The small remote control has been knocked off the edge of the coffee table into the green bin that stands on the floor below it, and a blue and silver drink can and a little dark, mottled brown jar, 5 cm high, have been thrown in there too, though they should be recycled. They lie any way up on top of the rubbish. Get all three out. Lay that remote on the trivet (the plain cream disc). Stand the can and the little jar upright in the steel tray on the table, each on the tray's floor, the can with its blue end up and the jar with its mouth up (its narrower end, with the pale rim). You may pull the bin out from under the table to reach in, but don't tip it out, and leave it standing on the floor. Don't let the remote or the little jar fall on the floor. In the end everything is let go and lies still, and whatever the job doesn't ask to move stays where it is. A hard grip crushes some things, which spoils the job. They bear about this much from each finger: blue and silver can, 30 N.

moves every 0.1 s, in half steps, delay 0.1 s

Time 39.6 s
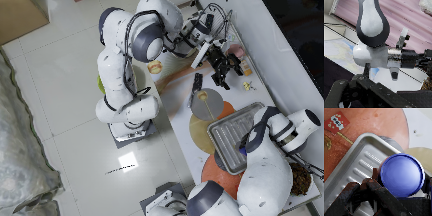C577 R596757255466588468415486551061e536639212 L574709322541474412464584459084e473643339

R504516489488504498500
R502516492489502499500
R503516490489504499500
R501520489489502499500
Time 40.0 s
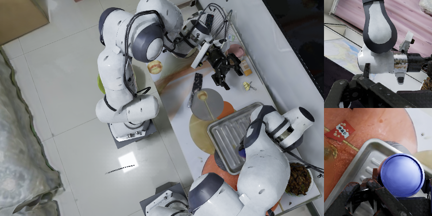C577 R597762252467585460417493555061e538641216 L574709322541474412464584459084e473643339

R501516494492502498500
R503510495494502499500
R502512492494502499500
R502516492492502498500
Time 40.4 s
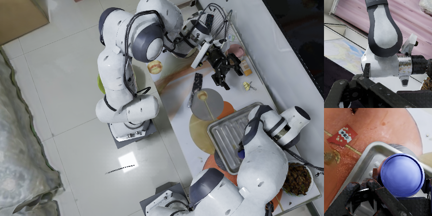C577 R597765250467583456418497557061e539643219 L574709322541474412464584459084e473643339

R503514495492502498500
R503508499
hold
hold
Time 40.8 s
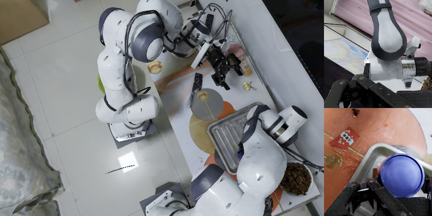C577 R597767249467582453418500558061e539644221 L574709322541474412464584459084e473643339

hold
R500518500
R500534500
R500544500
R501526503
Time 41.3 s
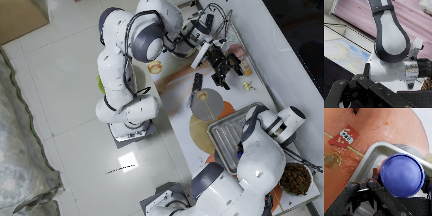C577 R597771249467582452418501558061e540645223 L574709322541474412464584459084e473643339

R501516503
R501516503
R499522502
R499522502
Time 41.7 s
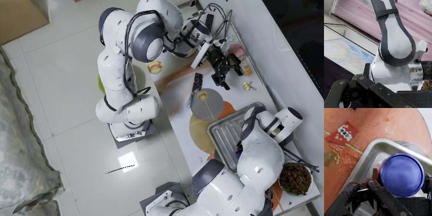C577 R597774249467582453418501558061e541647225 L574709322541474412464584459084e473643339

R499516502
R499516502
R499518502
R499514502
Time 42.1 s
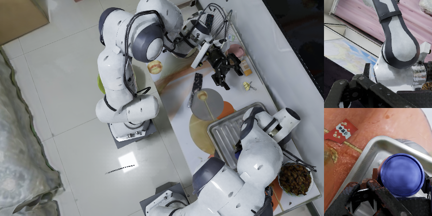C577 R597777249467582453418501558061e542648226 L574709322541474412464584459084e473643339

R501508503
hold
hold
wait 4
R500502500500500500527
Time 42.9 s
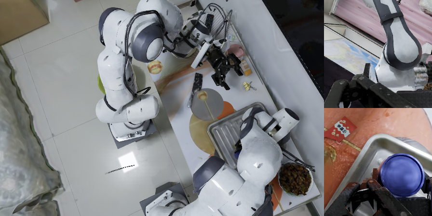C577 R597779249467582453418500558061e542649227 L574709322541474412464584459084e473643339

R500500500500500500527
R500500500500500500525
R500500500500500500515
R500500500500500500506
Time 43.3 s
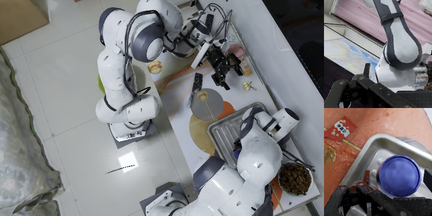C577 R597779249467582453418500558085e542649227 L574709322541474412464584459084e473643339

hold
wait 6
R502478501
R502456504
R504426505
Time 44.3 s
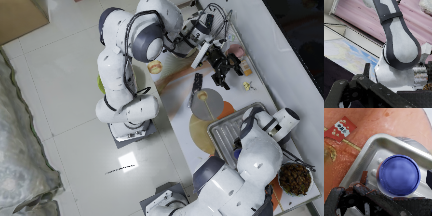C577 R597777250467582453418500558088e542648226 L574709322541474412464584459084e473643339

R504416505
R504412505
R506410506
R503444502
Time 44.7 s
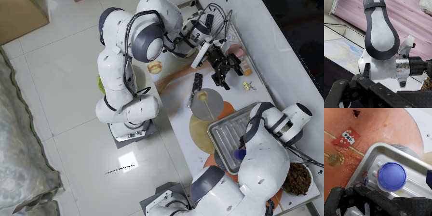C577 R599760251467582453418500558088e540644220 L574709322541474412464584459084e473643339

R501482498
R499510495
R501506498
hold
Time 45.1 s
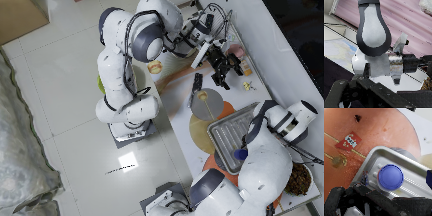C577 R599756251467582453418500558088e539642218 L574709322541474412464584459084e473643339

hold
hold
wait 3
L498510508502500501500e498502503
L488540525511494504500e495502504
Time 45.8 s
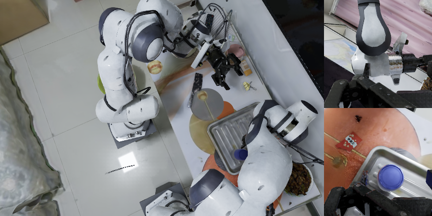C577 R599755251467582453418500558088e539642218 L574710322541474412464584459084e473643339

L469584551526488508500e491502504
L444620578540484511500e486500504
L415646601550482513500e483498502
L385662621559484518500e478498502
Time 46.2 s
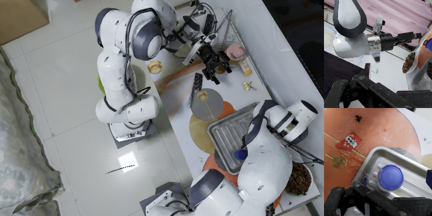C577 R599755251467582453418500558088e539642218 L566729335551497414462589475084e471643340

L348670634564488521500e474498501
L309666645569492523500e473498499
L273652647570498526500e471496495
L243630639571504529500e468494491
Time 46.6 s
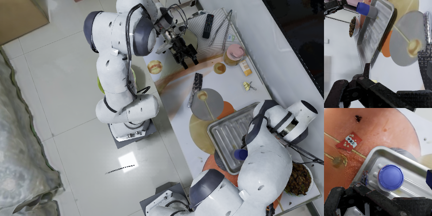C577 R599755251467582453418500558088e539642218 L531764365555545429449585514084e465642339

L224604628566512533500e467494488
L216574607561518535500e469492485
L220546587554522535500e472492484
L235524565546524536500e473492482
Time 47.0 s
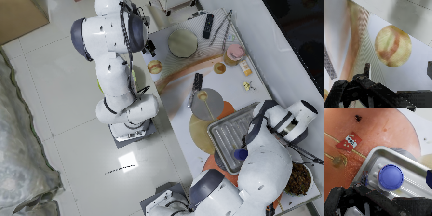C577 R599755251467582453418500558088e539642218 L473783391534584457435554554084e458641337

L261504543536524534500e478494483
L296492527529524530500e481494485
L338486514521522524500e485494487
L385486508514516520500e490496490
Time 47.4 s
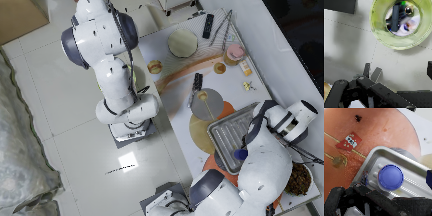C577 R599755251467582453418500558088e539642218 L425783400508597478437522575084e453639333

L436492503507510511500e496498495
L478498502501504505500e500500500
hold
hold
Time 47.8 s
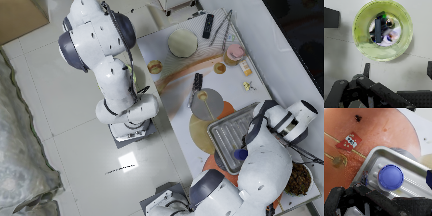C577 R599755251467582453418500558088e539642218 L413782400500598482440514579084e451639331

hold
hold
hold
L500530496500502500474
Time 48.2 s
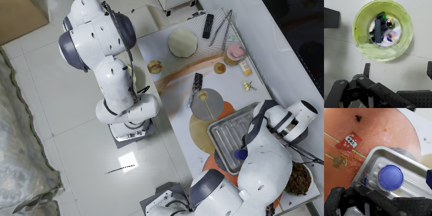C577 R599755251467582453418500558088e539642218 L413782400500598482440514579084e452639332

L504558489500502500474
L508578486502500501478
L509572489503500499488
L508564491
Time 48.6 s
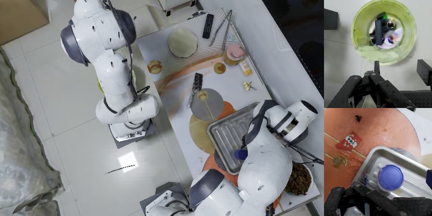C577 R599755251467582453418500558088e539642218 L414793398499598482441514579059e451643338

L506566490
L507570488
L509568489
L507568488
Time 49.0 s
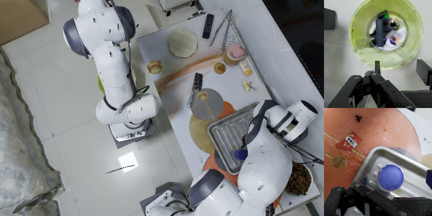C577 R599755251467582453418500558088e539642218 L415807395500598482441514579058e449649347

L506568490
L508568491
L508568491
L508568491
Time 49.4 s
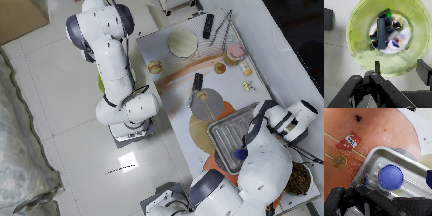C577 R599755251467582453418500558088e539642218 L417821392500598482441514579058e446657355

L506570490
L506570490
L506568490
L508568491
